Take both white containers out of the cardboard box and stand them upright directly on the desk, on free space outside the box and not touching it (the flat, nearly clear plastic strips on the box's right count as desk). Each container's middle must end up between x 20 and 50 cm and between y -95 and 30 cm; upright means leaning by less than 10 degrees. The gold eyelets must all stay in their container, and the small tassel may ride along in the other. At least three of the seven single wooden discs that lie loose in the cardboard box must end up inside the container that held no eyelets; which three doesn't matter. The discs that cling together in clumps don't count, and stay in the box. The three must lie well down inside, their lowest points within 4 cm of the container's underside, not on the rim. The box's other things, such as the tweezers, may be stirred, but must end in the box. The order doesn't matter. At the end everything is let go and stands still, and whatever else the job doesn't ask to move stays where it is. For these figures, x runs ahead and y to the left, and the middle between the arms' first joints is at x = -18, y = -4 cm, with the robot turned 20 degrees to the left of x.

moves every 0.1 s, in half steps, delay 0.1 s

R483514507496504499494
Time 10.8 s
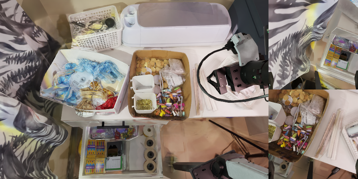C567 R562621314480587545592502538099 L399621251482588544593500538098

R469528513492508498494
R449546522487512496485
R444556533485518493488
R447556538487522494494
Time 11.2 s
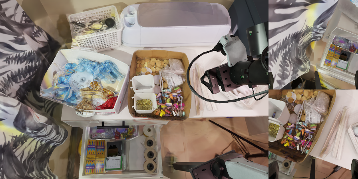C567 R556625315480589540592503539085 L399621251482588544593500538098

R446556540488526492488
R447554538490528493488
R445554537490526493493
R444550539490526493488
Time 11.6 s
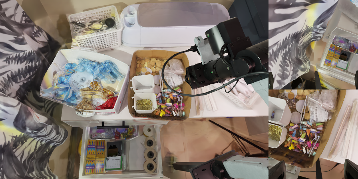C567 R546635319487594532595502532071 L399621251482588544593500538098

R443546541492526493488
R439542542494526494494
R440542540492526493485
R440542538490528493485
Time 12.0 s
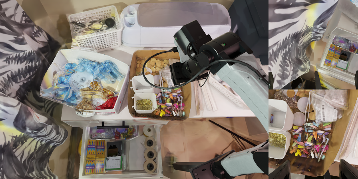C567 R536645324494597524597500523056 L399621251482588544593500538098

R446542534486528491492
R451550525488524492495
R458554514488518490495
R464552508490514491500
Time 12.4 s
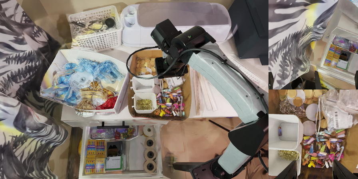C567 R525653331497598519599500513042 L399621251482588544593500538098

R474534509494510492500
R481528509500508494500
R484524510501506496500
R484526510501504496500
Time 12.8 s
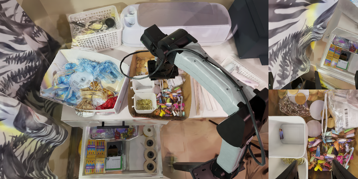C567 R521660331500599515600499509041 L399621251482588544593500538098

R484532510502504494500
R487532509500502494500
R490528505500502494500
R493528504500502494500
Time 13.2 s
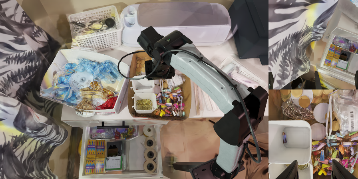C567 R518662333499599516600499508041 L399621251482588544593500538098

R493528504500502494500
R493530502498502493500
R496532501498502493500
R501528498499502491500
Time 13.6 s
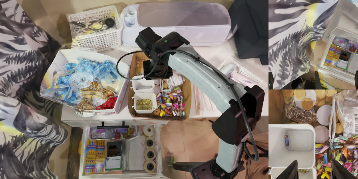C567 R517664334499599517600500508041 L399621251482588544593500538098

R503522497499502491500
R504520495499502491500
R504520495496502493500
R504520495496500493500
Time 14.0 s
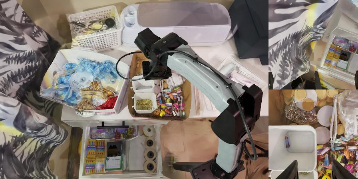C567 R516665334499599517600500507041 L399621251482588544593500538098

R504518495496500493500
R506512495498500493500
R506504495
R505500497
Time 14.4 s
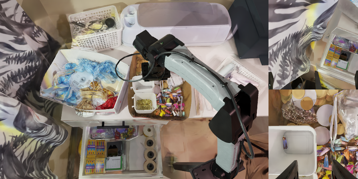C567 R516667334502599516600497507041 L399621251482588544593500538098

hold
hold
hold
R504518499498500501500
R506534500496500501500
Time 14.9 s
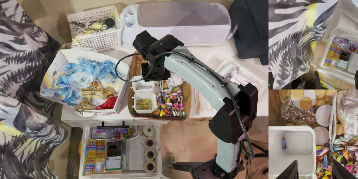C567 R517668334503599516600496507041 L399621251482588544593500538098

R503532503
R496526511
R493526515502500507500
R495530511
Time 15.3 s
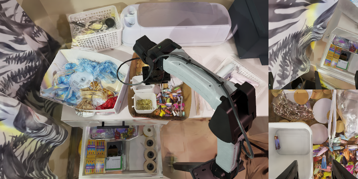C567 R518673332505599514600494507041 L399621251482588544593500538098

R495526511
R494522513500500506500
R494516513502500507500
R495518511500500506500
